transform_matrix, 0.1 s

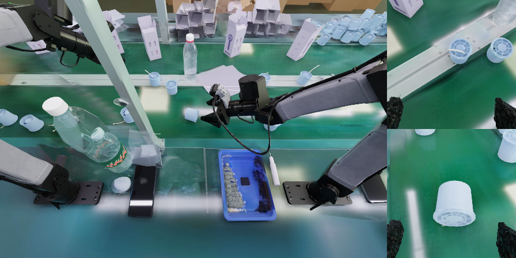R 287 -51 84, 28 83 -48, 95 -32 -2, 80. L 433 290 211, 56 -39 -73, -57 -82 0, 80. Camera -84 3 556, 52 0 -85, 0 -100 0
right matrix: 0.170 0.946 0.277 0.287 0.445 -0.324 0.835 -0.051 0.879 -0.018 -0.476 0.084; gripper: 0.080
left matrix: 0.601 -0.566 0.564 0.433 -0.411 -0.825 -0.389 0.290 0.685 0.002 -0.728 0.211; gripper: 0.080

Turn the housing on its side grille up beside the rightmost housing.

right matrix: 0.171 0.946 0.275 0.287 0.437 -0.323 0.839 -0.053 0.883 -0.023 -0.469 0.081
left matrix: 0.602 -0.565 0.564 0.433 -0.411 -0.825 -0.387 0.290 0.684 0.002 -0.729 0.211
